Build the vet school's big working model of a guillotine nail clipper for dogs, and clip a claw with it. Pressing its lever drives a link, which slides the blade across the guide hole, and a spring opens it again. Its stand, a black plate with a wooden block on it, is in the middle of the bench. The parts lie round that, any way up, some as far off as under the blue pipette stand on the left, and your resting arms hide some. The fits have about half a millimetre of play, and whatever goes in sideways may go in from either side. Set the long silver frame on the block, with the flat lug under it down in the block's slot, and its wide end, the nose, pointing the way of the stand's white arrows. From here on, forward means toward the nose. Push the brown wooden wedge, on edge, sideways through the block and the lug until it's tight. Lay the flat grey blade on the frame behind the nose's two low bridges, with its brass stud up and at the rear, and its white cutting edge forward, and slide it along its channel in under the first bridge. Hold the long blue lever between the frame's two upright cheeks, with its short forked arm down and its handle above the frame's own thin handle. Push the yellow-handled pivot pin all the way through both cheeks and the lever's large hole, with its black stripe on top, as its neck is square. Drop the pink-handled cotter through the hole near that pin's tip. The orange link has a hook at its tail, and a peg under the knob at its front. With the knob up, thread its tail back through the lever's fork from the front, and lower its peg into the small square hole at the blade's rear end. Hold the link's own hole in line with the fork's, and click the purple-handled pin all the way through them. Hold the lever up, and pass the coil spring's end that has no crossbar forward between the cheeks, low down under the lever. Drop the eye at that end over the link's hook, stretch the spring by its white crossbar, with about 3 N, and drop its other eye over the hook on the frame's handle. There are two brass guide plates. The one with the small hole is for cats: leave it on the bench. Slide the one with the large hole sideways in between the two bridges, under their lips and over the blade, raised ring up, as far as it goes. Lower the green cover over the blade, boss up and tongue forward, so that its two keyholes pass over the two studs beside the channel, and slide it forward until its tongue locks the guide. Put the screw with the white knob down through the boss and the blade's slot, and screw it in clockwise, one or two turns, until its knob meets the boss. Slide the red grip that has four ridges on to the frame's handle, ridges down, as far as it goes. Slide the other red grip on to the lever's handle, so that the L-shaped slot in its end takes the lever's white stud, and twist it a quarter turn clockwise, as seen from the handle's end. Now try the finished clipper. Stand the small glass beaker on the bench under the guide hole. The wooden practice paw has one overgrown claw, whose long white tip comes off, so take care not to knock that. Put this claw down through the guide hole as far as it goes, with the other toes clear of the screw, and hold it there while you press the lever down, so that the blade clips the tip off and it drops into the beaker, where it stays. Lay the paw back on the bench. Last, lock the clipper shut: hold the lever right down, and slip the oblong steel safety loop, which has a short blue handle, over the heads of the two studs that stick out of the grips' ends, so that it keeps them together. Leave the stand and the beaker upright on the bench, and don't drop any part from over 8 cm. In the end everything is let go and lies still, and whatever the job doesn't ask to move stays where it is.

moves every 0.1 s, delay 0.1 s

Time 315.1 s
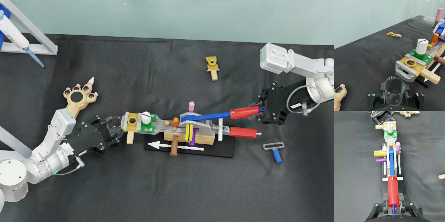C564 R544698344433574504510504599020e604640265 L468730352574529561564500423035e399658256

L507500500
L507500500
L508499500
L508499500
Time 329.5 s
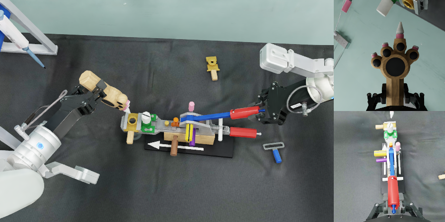C564 R544698344433574504510504599020e604640265 L464687356556509582428554544031e396623260

L508492499506510508490e495504494
L507493499505508506490e494507493
L501495502503503502490
L503496500503503502490
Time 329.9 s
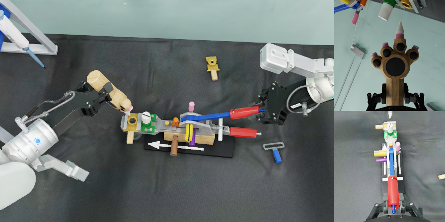C564 R544698344433574504510504599020e604640265 L468685355566509574430543557031e395624258

L507496498503506504490
L508496498504507505490e495508494
L507495499504506505490e494511493
L501496501502502502490
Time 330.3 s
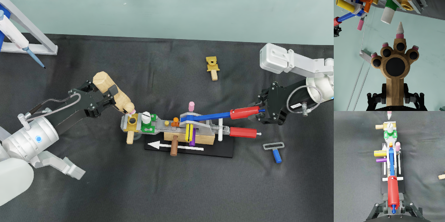C564 R544698344433574504510504599020e604640265 L471684354572511569433535565031e394625258

L500496502
L500497501
L501497501
L501497501
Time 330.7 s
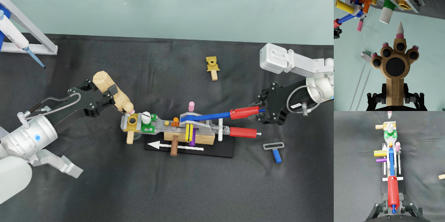C564 R544698344433574504510504599020e604640265 L470684354572511568433534566031e394626257

L501497501
L501498500
L501498500
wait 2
L505500498503506505490
L511501496505511510490
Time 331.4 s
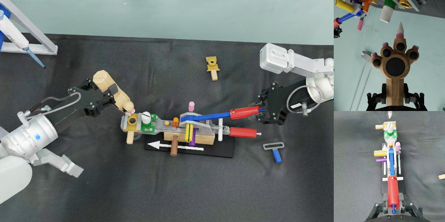C564 R544698344433574504510504599020e604640265 L471684354574511567434532568031e394626257

L512502496506512511490
L513501495507512511490e500506501
L513502494507512511490e499508500
L510500495507511510490
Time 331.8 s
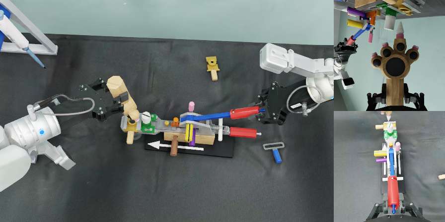C564 R544698344433574504510504599020e604640265 L477684351583518553444515582031e395626259

L506501498503506506490
L506501499503506506490
L507505496505508508490
L507504497505507507490e501504502
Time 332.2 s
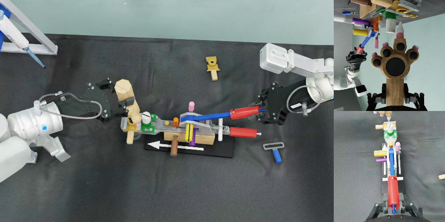C564 R544698344433574504510504599020e604640265 L480685349586524545453503588031e396626260

L503505498502503504490e499507500
L500506501
L498509501
L499508501
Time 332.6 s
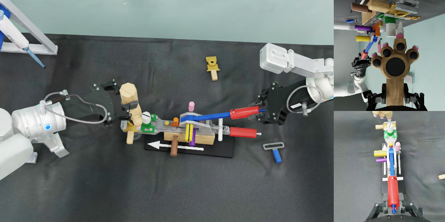C564 R544698344433574504510504599020e604640265 L482687348587527542457498590031e397627261

L500507500
L500505500
L499503500
L499502500
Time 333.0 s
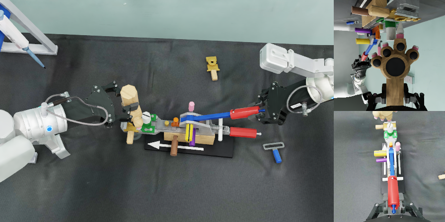C564 R544698344433574504510504599020e604640265 L482688348587527542457498590031e397628261

L499502500
L499502500
L499502500
L499502500
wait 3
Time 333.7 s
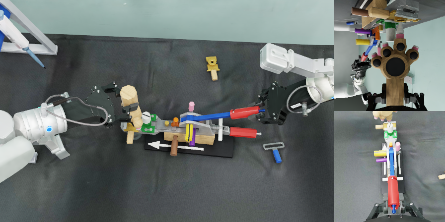C564 R544698344433574504510504599020e604640265 L482689348587527542457498590031e397628262

hold
L499502501
L499504502499500500490
L500505501
L501506500
L501505499
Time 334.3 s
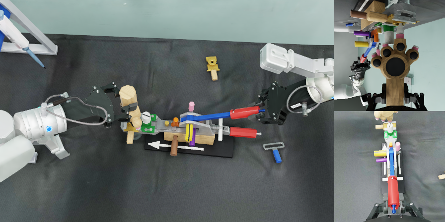C564 R544698344433574504510504599020e604640265 L481691349586528542457498590031e398628262

L501505499
L501503499
hold
hold
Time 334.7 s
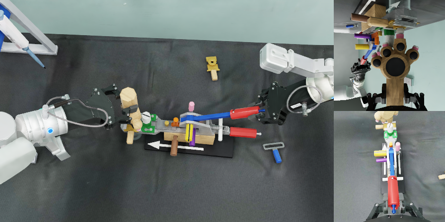C564 R544698344433574504510504599020e604640265 L481692349587528542457498590031e398629263

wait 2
L501501499
L501502499
L500503500
L500502500
L500502500
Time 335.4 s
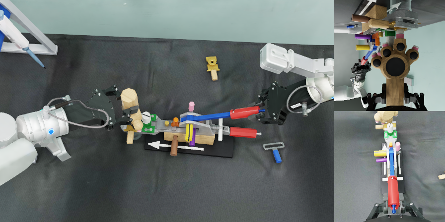C564 R544698344433574504510504599020e604640265 L482693349587528542457499590031e398629263

L500503500
L500504500
L499504501
L500504501
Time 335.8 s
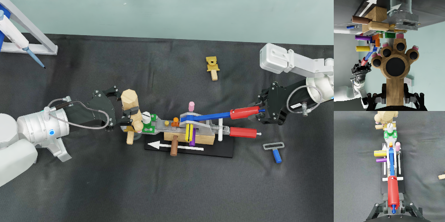C564 R544698344433574504510504599020e604640265 L482694349587527542457499590031e399630263

L500503500
L500503500
L499503500
L499504500
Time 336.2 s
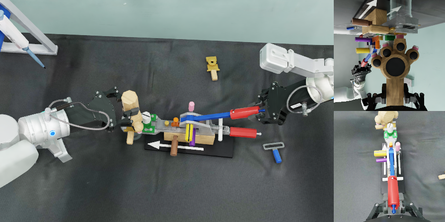C564 R544698344433574504510504599020e604640265 L482695349587527542457499590031e399630264

L500504500
L500503500
hold
L500502501
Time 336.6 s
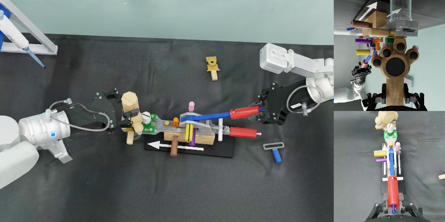C564 R544698344433574504510504599020e604640265 L482696349587527541457499590031e399631264

L500502501
L499502500
hold
L500502500
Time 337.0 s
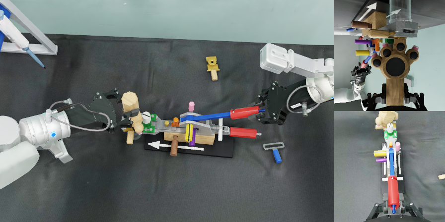C564 R544698344433574504510504599020e604640264 L482697349587527542457499590031e399631264

L500502500
L500500500
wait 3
R501503500501500501500
R502506500501500502500
R503506499
R503506500499501502500
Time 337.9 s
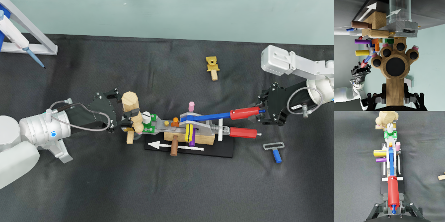C564 R544699344432573504510503599020e604641264 L482697349587527542457499590031e399631264

R503508500500501503500
R503508500e500497500
R504508499500500502500e500496501
R504509500500499501500
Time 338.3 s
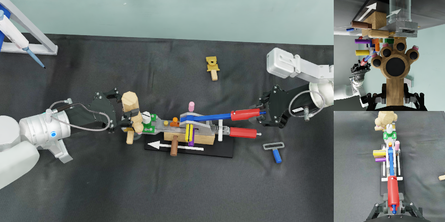C564 R545700344429570505510503599020e604641264 L482697349587527542457499590031e399631264

R503508500
R503509499499501502500
R503510499
R503510499499500502500
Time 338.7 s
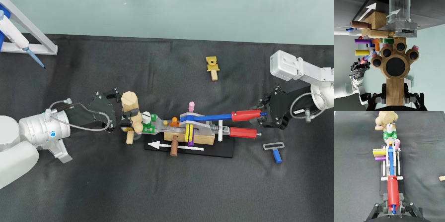C564 R546703344427568505510503599020e604642264 L482697349587527542457499590031e399631264

R503509499500500502500
R503510500500501502500e498500501
R502508500e498498502
R503508500500500501500
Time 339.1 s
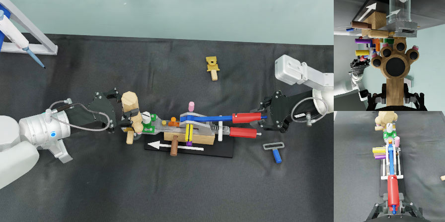C564 R546705344424565505510504599020e603643264 L482697349587528542457499590031e399631264

R502507500
R502508500499500502500
R501508500500500502500
R501509500500500502500
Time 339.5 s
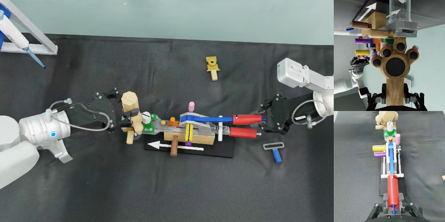C564 R547707344423563505509504600020e602645265 L482697349587528542457499590031e399631264

R501508499
R501508500500501502500
R501508500500501503500
R501508500e494501503
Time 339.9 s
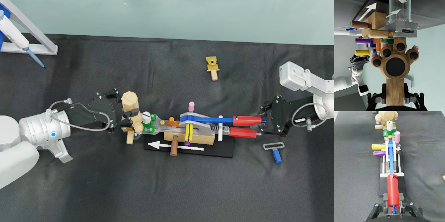C564 R547710344421561505509503600020e601647265 L482697349587528542457499590031e399631264

R500508500500500502500e493500504
R501509500500499501500
R500508500500500501500
R500508500500500501500
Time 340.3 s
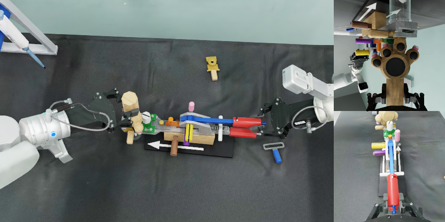C564 R547712344419558505509504600020e598648266 L482697349587528542457499590031e399631264

R500507500500500502500
R500506500
R500506499499501501500
R500503500
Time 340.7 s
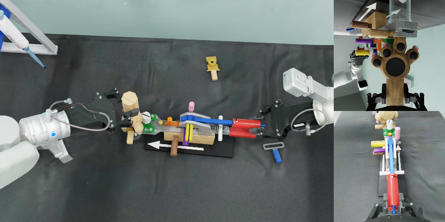C564 R547714344418556505509504600020e596650266 L482697349587528542457499590031e399631264

hold
hold
hold
hold
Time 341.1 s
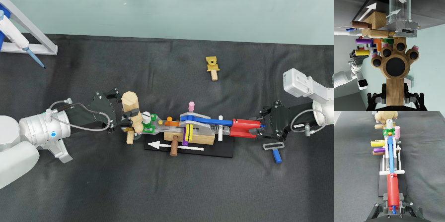C564 R547715344417556505509504599020e596650266 L482697349587528542457499590031e399631264

R500496500500500497500
R501492500500500493500 L500499500
R500484500500499489500 L500497500
R500479499499499486500 L500495500
R498477500500499485500 L499493501
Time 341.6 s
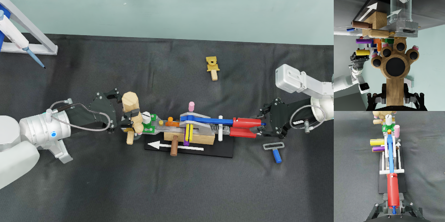C564 R547712344425566505510505599020e600644266 L482696349587528541457499590031e399631264

R497478500500499486500 L499491501
R497484499500499491500 L500492501
R497484500500499490500 L500491501
R496483500499500487500e494472505 L499489502
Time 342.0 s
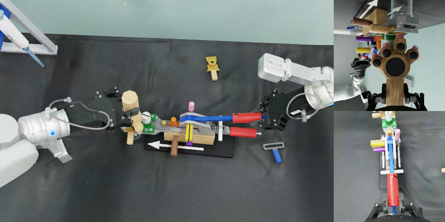C564 R547705344438578504511504599020e602634266 L482695349587528541457499590031e399630264

R494483501500499488500e492472505 L499487502
R495486500501499490500 L499486502
R497492500500499495500 L499489502
R498497500 L499493502
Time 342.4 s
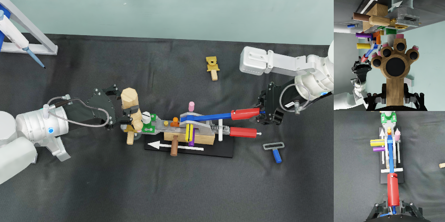C564 R545700344450587503512504599020e600626268 L482691349587528541457499590031e398628263

L500496502
L500496502
L500496502
L499497502
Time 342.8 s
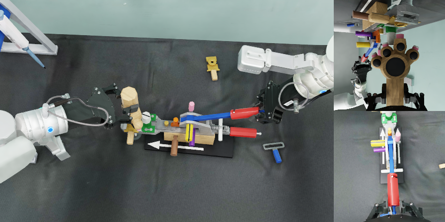C564 R545699344450587502511504599020e599625268 L482691349587528541457499590031e398628262

L499498501
hold
hold
hold
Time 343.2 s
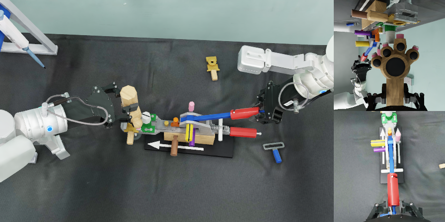C564 R545699344450587502511504599020e599625268 L482690349587528542457499590031e397627262

hold
R500500500500500500514 L498498499498501507490
R500500500500500500509 L495497498495502514490
R502497500500500500505 L494492499495502515490
R503495500 L494493498494502515490
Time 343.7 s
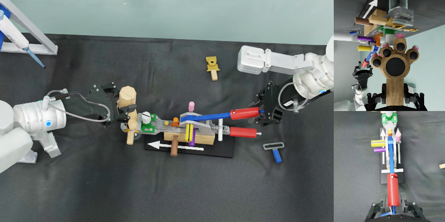C564 R545699344450587502511504599029e599625268 L480690348583541538459498591031e397624261

R506490500 L494496497494502516490
R508487500 L495497496494503516490e503489500
R508487500 L495498495494503516490e504491502
R507489500e502487497 L494498496495502515490
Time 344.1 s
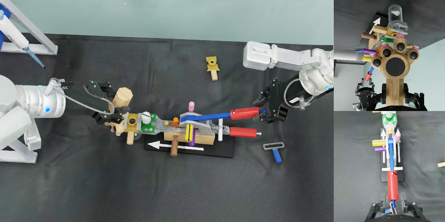C564 R547695344450587502511504599029e600623267 L477690347571563531462497593031e398618261

R510493498500508499500e510485492 L493503494494503516490
R514496498499515497500 L491508491493503516490
R515498494498516497500 L486515490494502516490
R513499494499516497500 L483521488494502516490
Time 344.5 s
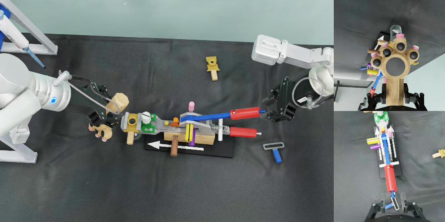C564 R552693343454588509529505596029e605619263 L472693344553582522467496594031e402613264

R509501494499515498500 L484527485493502515490e506503507
R507501495499513499500 L485530486494502514490e504508508
R506501495499510499500 L490528487495501510490
R506503495499512499500 L491530488494501511490
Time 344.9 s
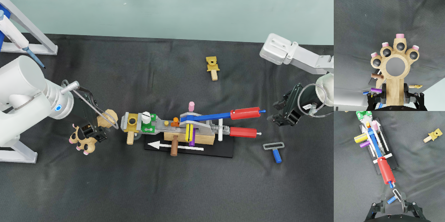C564 R555694342458589516546505589029e610618259 L466702339537592515469497595031e405613267

R506506495499515499500 L489534489494501515490
R504506494499509499500 L492525492496501511490
R503508494499509499500 L495523494496501511490e512510513
R505511495499515499500 L492528495495500515490e519512518
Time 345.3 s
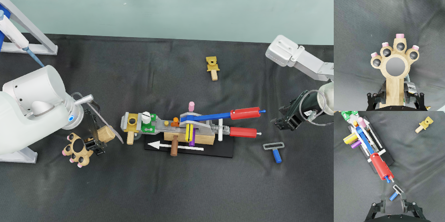C564 R558696341464590522561505579029e614620256 L462712336521597509471498596031e410614272

R505517492499516499500 L498530493493501516490
R505519491499516498500 L497528494494502517490
R505521490498516498500 L497528495494501518490
R504523490498516499500 L497528495493501518490
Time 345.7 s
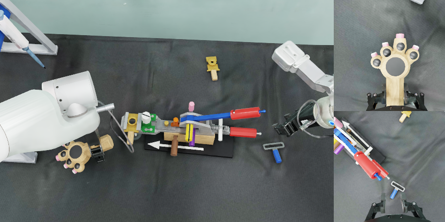C564 R561702339473591530579503561029e618626253 L460723335498600501472498596031e422618279

R505525491498516499500 L497527496494501517490e540521518
R505526490498516499500e502507498 L496526497494501518490e541524515
R504526491498516499500e500504500 L500521496496500510490
R506525491497516497500 L501516498499501503490
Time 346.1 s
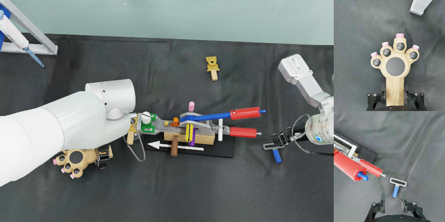C564 R563712336482592534592504539029e619632252 L459733333475597494473499596031e437624286

R501515494498508498500 L497508499
R500514493498506499500 L499505499
R504515495499509499500 L499504500
R503517493498508498500 L499505499
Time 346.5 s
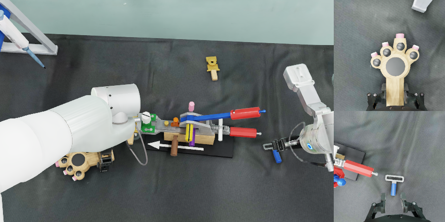C564 R565718335490593534597502523029e618634253 L459736333474596493474500597031e439627287

R501512494498505499500 L499504499
R500509498499503500500 L500503499
R501509500500503499500 L500502500
R502509500
